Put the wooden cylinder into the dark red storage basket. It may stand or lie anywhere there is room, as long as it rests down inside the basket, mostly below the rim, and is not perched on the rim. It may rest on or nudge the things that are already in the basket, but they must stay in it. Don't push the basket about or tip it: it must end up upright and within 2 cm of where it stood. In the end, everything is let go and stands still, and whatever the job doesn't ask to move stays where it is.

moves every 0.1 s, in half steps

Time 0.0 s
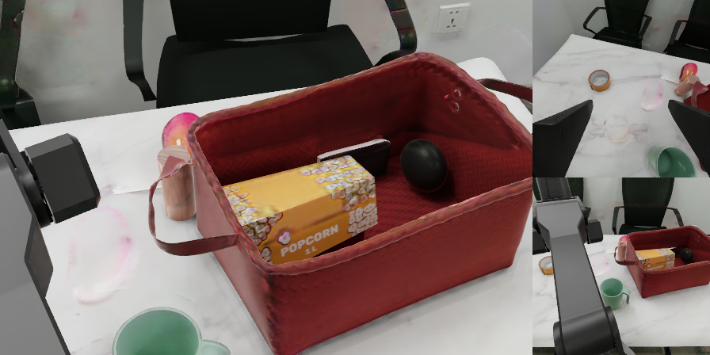C545 R437613350461567563585501552087

R500500502
R499502506501498494500
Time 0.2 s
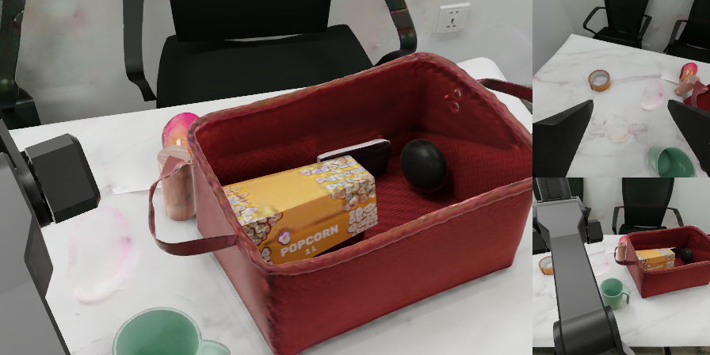C545 R437613350461567563585500552086

R500504514504494489500
R500506522507492483500
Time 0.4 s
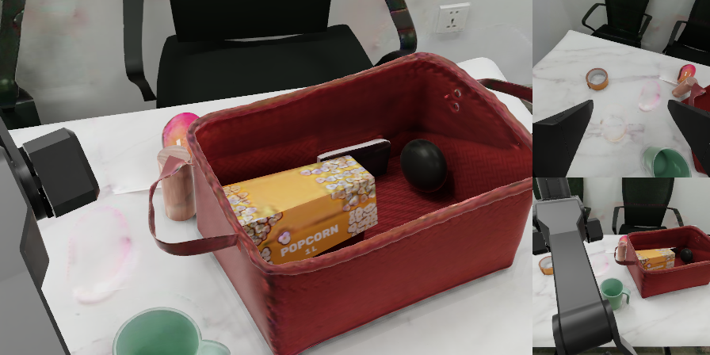C545 R437614351463568563584496554086

R501512531506490479500
R500514536507488473500
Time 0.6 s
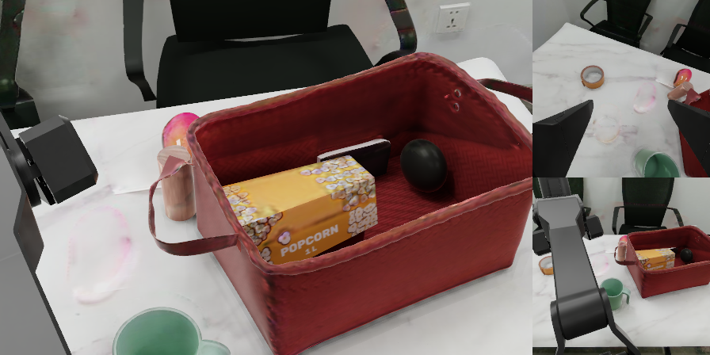C545 R437615355466569563581488557086

R501516541508484469500
R500522545508482465500
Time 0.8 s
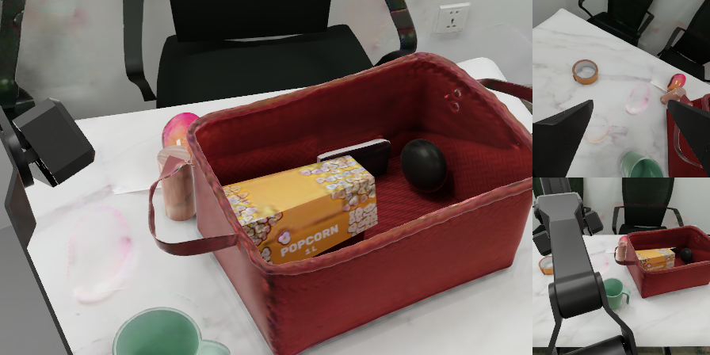C545 R437617359470572563575477562086

R501526549509480461500
R503530553507476459500
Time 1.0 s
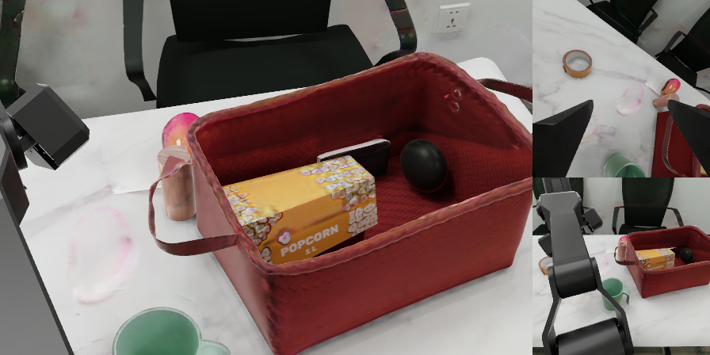C545 R437620364475574563566466567086

R502534557506474454500
R504540560504474452500
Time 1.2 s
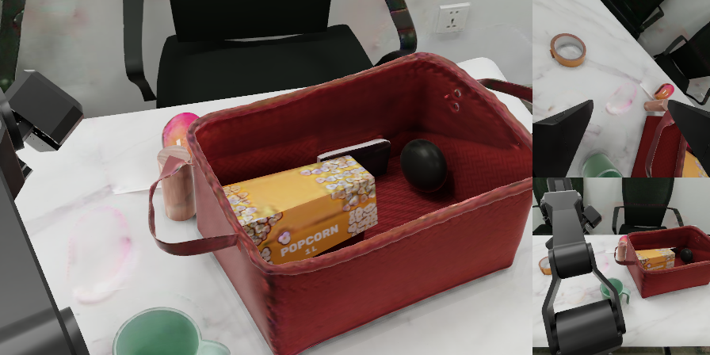C545 R437624369481576562553455572086

R506542558504472452500
R506546558500468451500
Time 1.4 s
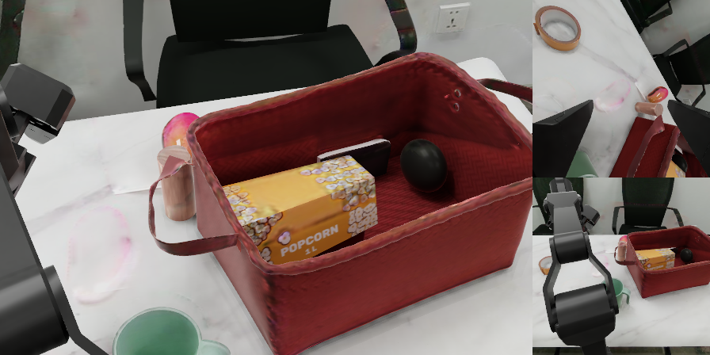C545 R438629375487579561537447576086

R508550560500466451500
R508552558499466449500
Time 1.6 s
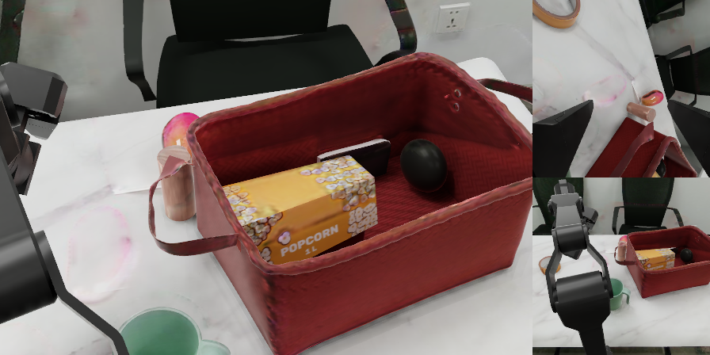C545 R439634381494581559518443580086

R511558555497466451500
R511558553495466450500
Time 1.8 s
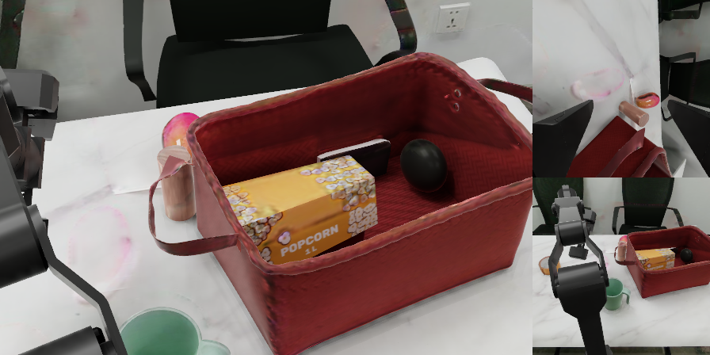C545 R440640386501582557498443582086

R513560551492466452500
R514560547492466454500
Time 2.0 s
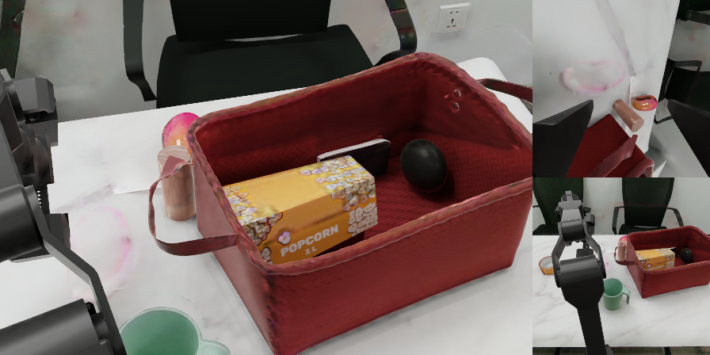C545 R441646391507583555479447582086

R513560543489466457500
R515558539489470459500
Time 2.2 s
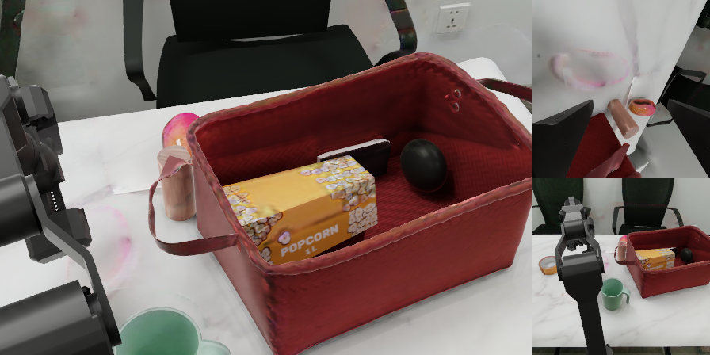C545 R442653395513584553462455581086

R514554535489470461500
R515550529490472466500
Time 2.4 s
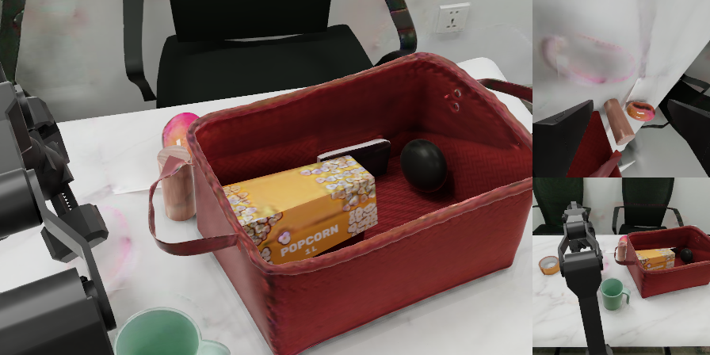C545 R444658398518584551448464578086

R512548524489474470500
R512544522490478474500
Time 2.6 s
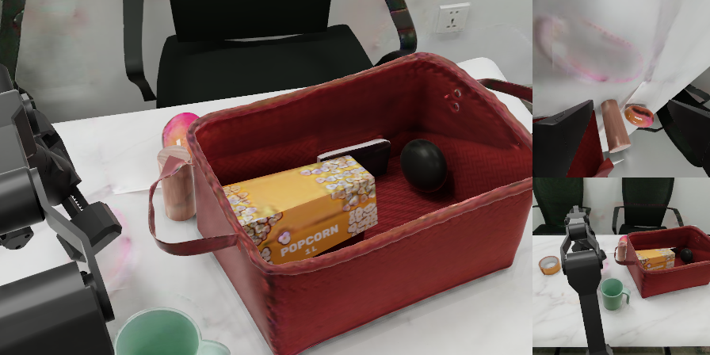C545 R445663401522584549439473574086

R511536520492482478500
R508528514491484482500
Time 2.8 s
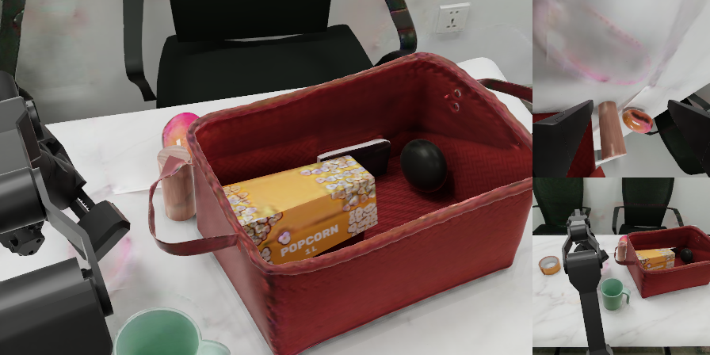C545 R446667402525584548432480571086

R506520509494490489500
R503510507497494493500
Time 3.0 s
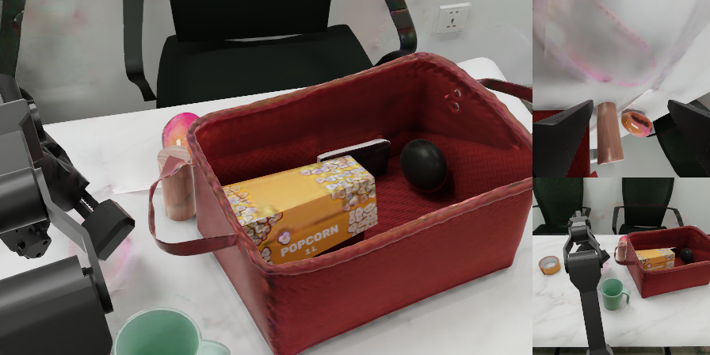C545 R447669403527584547429484569086

R501504504
R500500502
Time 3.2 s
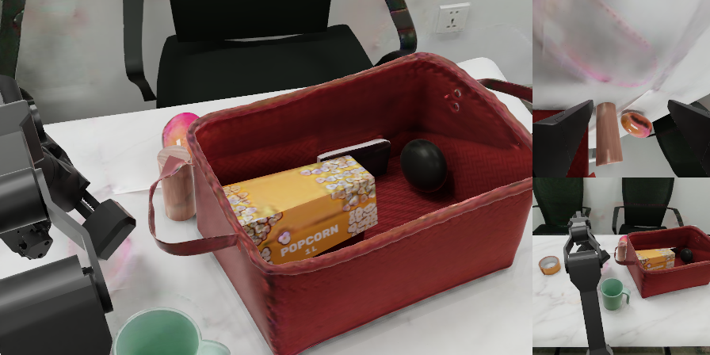C545 R447669403527584547429485569086

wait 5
R504500503
R506502501
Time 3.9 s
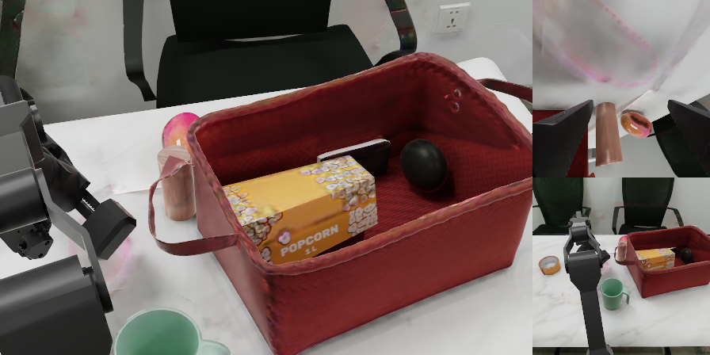C545 R447669403527584547429484568086

R508506499500502500500
R508506499
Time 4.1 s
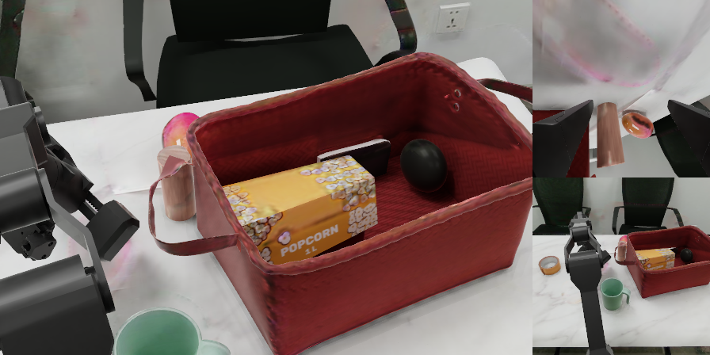C545 R448670403527584547429485569086

R508506501
R508504501498502500500
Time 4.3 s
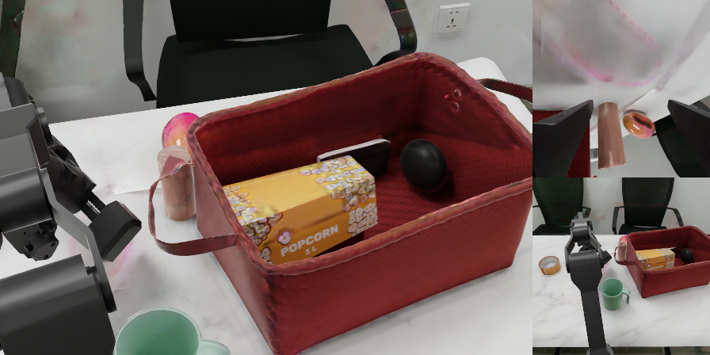C545 R449670404528584547429484569086

R506502501
R506504501498502500492
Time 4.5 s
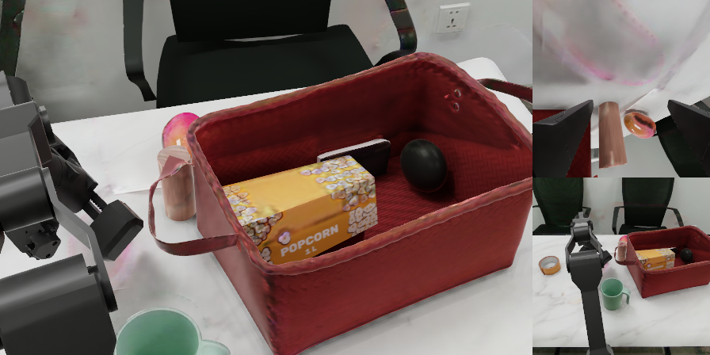C545 R449670404528584546430485569083

R508506501500502500492
R510506502
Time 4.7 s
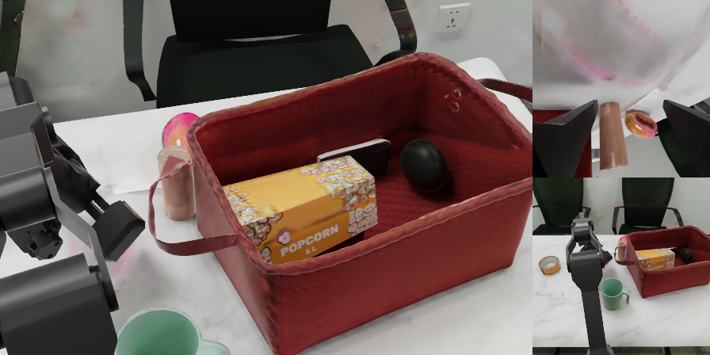C545 R450671404528584546430485570077

R508506501
R508504501498502500500
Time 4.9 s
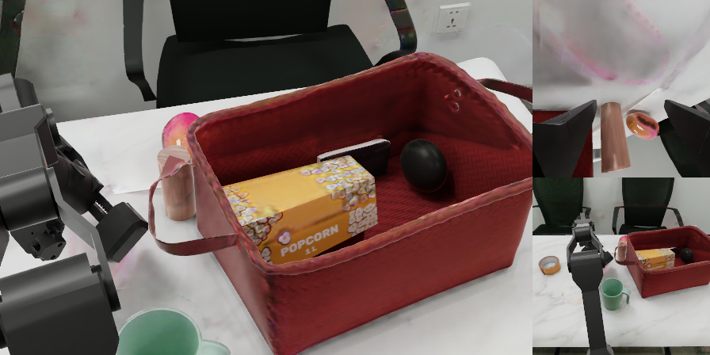C545 R451671404528584546431485570078

R508504501
R504504501
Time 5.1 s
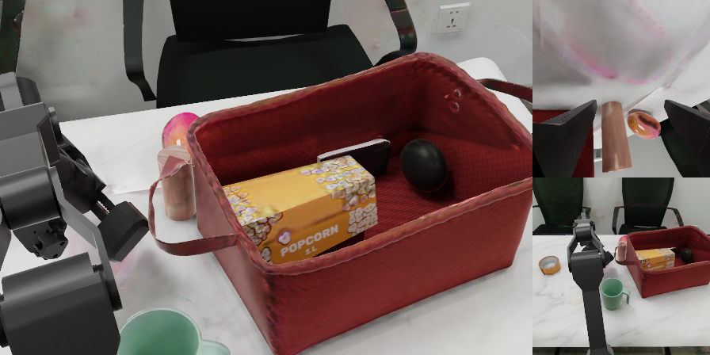C545 R452671404529584546431485571078

R506504501498502500493
R508504501498502500493
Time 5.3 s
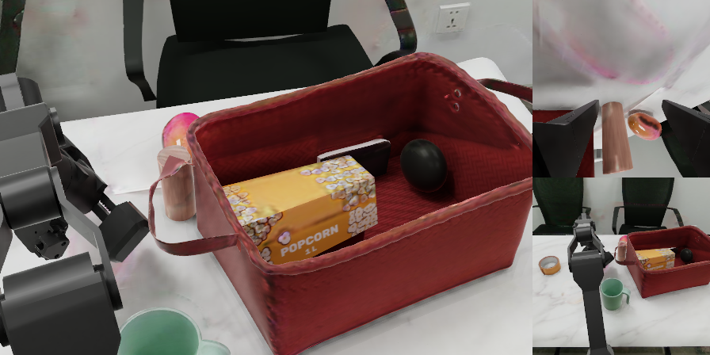C545 R452672404529584545431486571071

R508504503
R508504503498502500500
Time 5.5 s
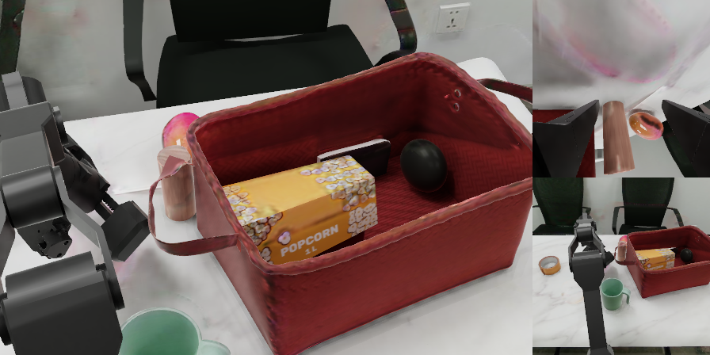C545 R453672405530584545432486572072

R508506501
R510504502
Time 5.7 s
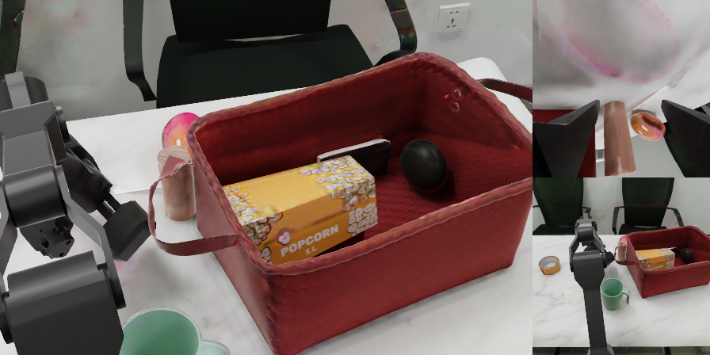C545 R454672405530585544432487572071

R506506501
R506504501498502500493
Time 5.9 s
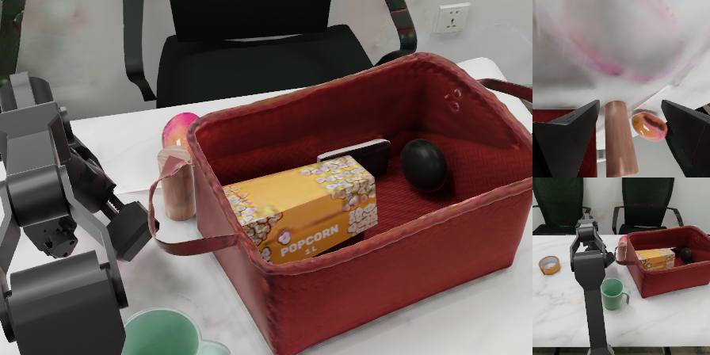C545 R454672405530585544432487572068

R508502503498502498493
R508502503
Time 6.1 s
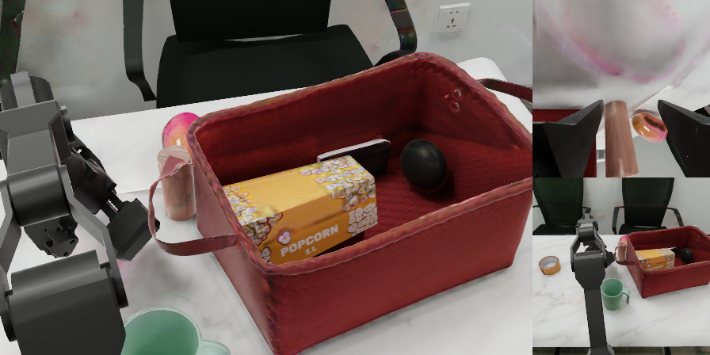C545 R455673405531585543432488573064

R508504503498502500500
R508504503
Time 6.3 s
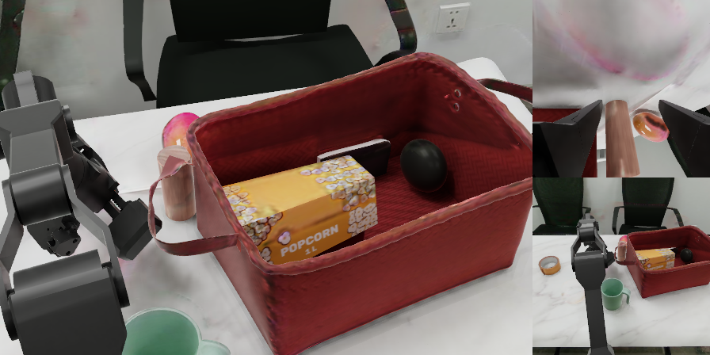C545 R456673406531585542433488573064

R509504504
R506504501
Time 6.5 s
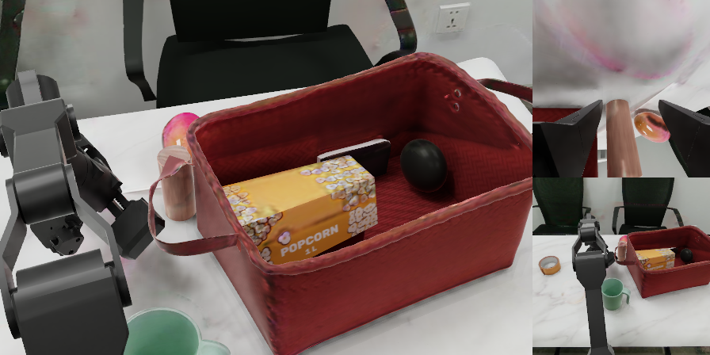C545 R457673406532585542433488574064

R504502503498502500495
R506502503496502499495
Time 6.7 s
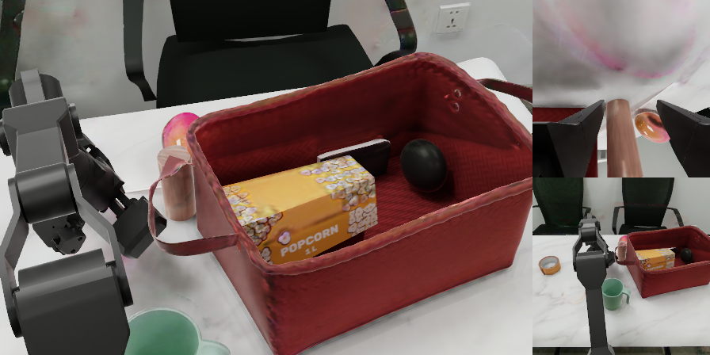C545 R457673406532585541433489574059

R508504503
R508504503
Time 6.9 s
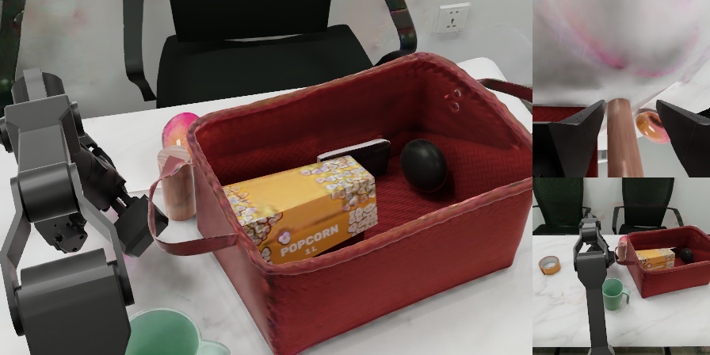C545 R458674407532586540434490574059

R508504503498502500500
R508502503
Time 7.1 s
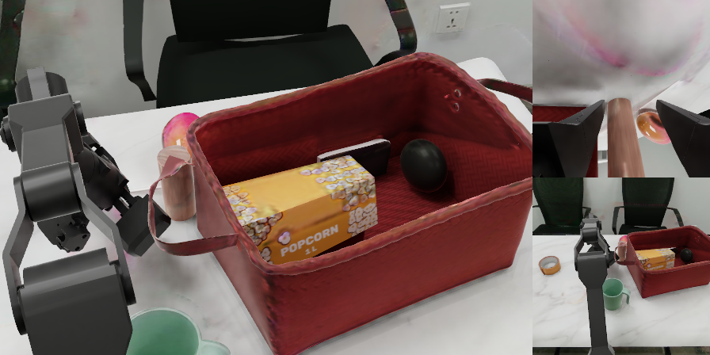C545 R458674407533586540434490575059

R506504501
R506502503
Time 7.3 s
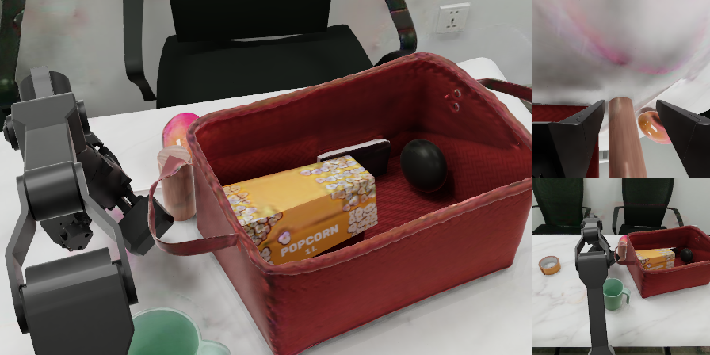C545 R459674407533586540435491575059

R508502503498502500500
R507502505
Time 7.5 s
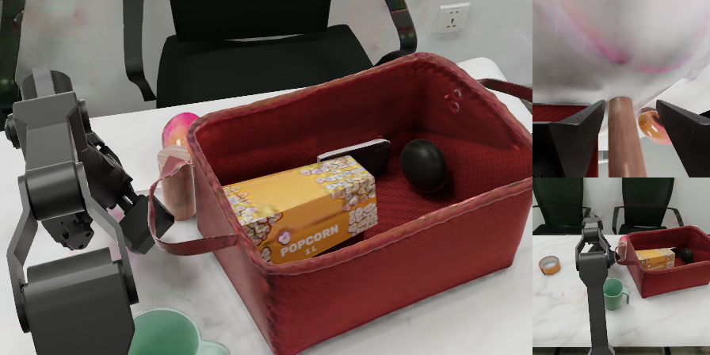C545 R460674408533586539435491575059

R507502505
R509504506498502500500
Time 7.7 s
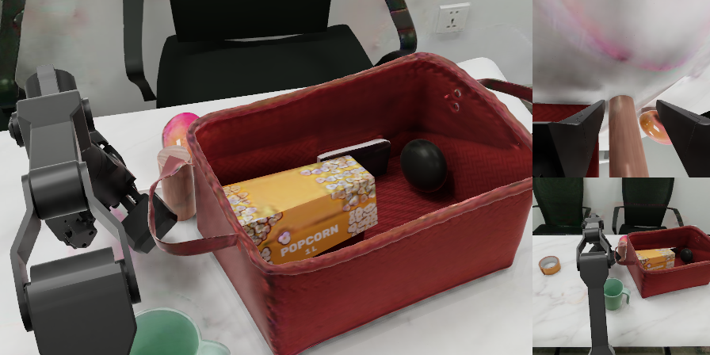C545 R461674408534586539435491576059

R508502503
R506502501
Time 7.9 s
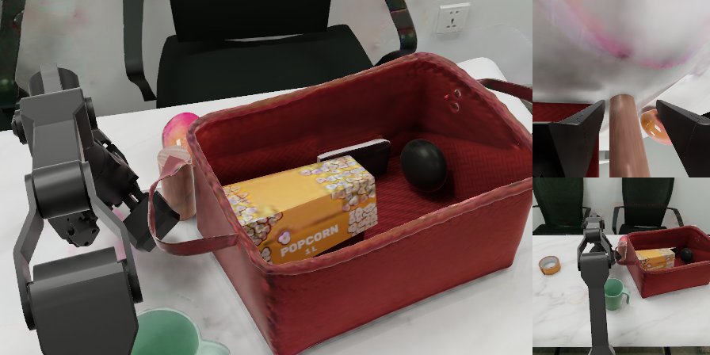C545 R461674408534586538436492576059

R506502503
R505502505500502500500
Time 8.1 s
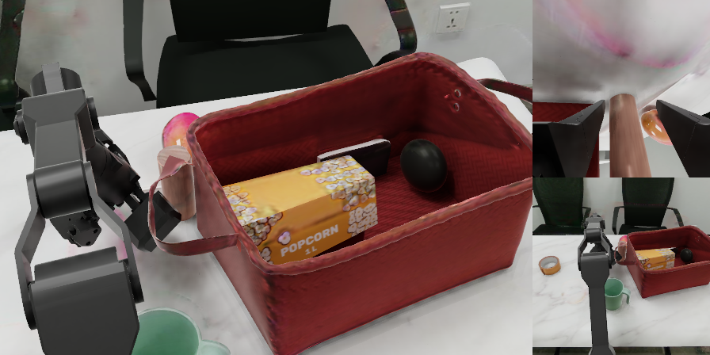C545 R462674409534586538436492576059

R507500505
R506500503
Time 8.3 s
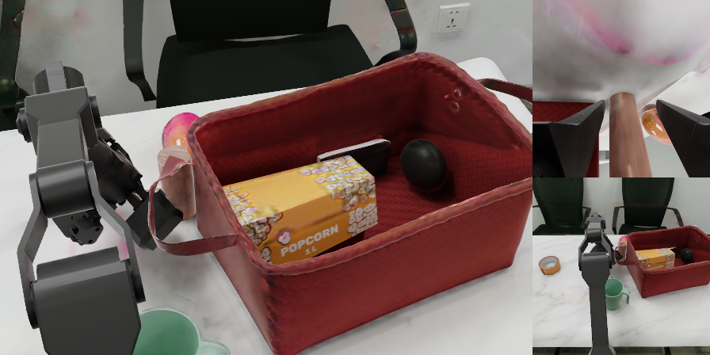C545 R462674409534586538436492577059

R508502503498502500500
R507502505
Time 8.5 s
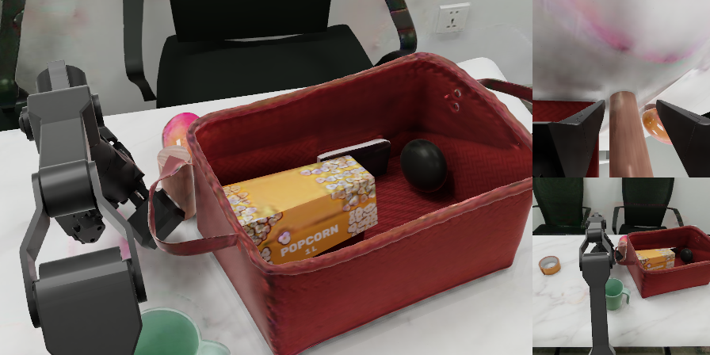C545 R463674410534586537437492577059

R505502505
R506502503
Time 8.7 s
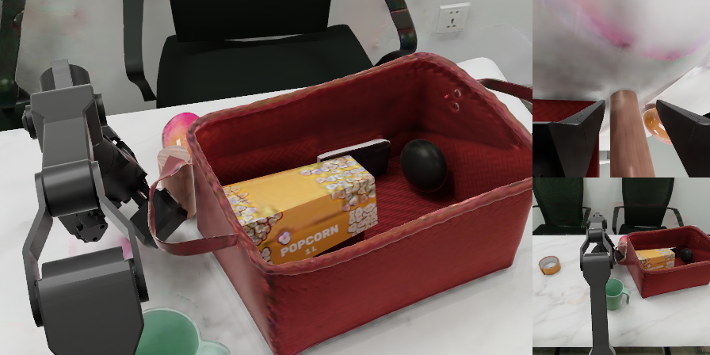C545 R464675410535586537437492577059

R505500505500502500500
R507502505
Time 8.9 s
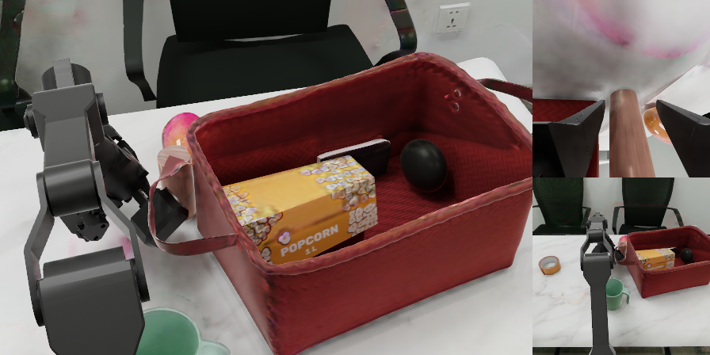C545 R464675411535586537437492578059

R507500505
R509500506500502500500
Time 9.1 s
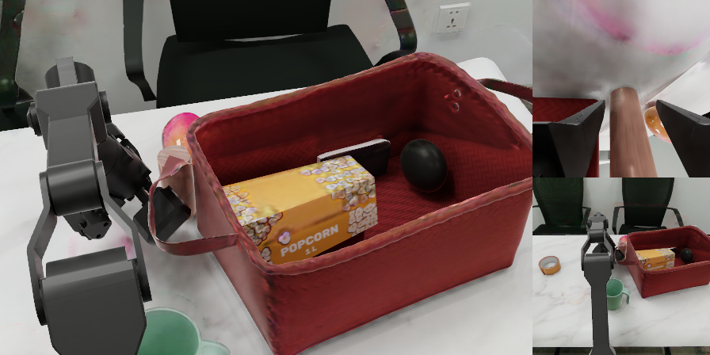C545 R465675411535586537438492578059

R507502505
R506502503
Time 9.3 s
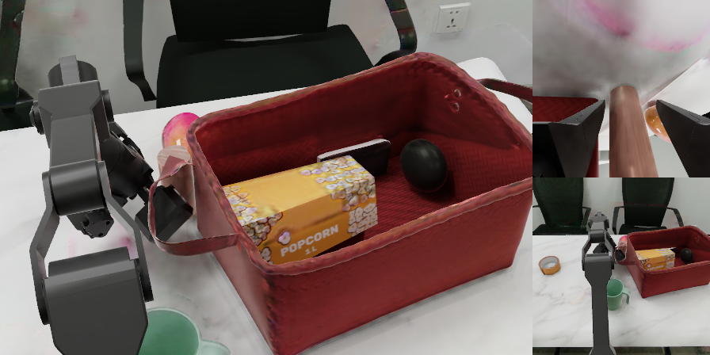C545 R466675412535586536438492578059

R506502503500502500500
R506502503
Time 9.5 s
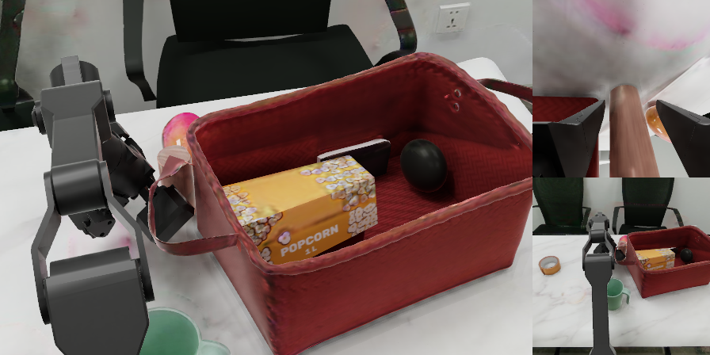C545 R466675412536586536439492579059

R507500505
R509500506500502500500
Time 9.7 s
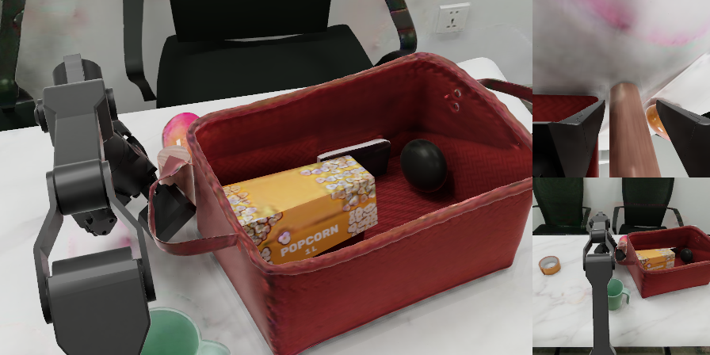C545 R467675412536586536439492579059

R509502504
R507502505500502500500
